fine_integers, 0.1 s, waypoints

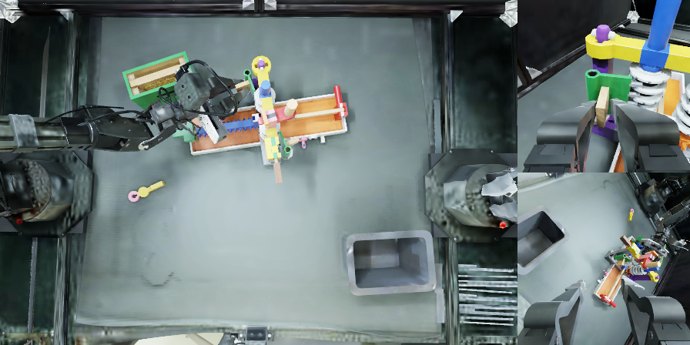R -7 -294 336, -1 68 -73, 57 61 56, 40. L 211 32 100, 50 -82 -27, -85 -52 0, 12. Camera -5 -7 717, 7 1 -100, 1 -100 0
-711,-29398,33620,-8076,-26092,-10225,4018,21076,3250,9952,18479,-10331,14044,1238

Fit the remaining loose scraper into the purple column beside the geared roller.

-736,-29397,33635,-7949,-26158,-10091,4062,21035,3161,10055,18848,-9950,14310,1112
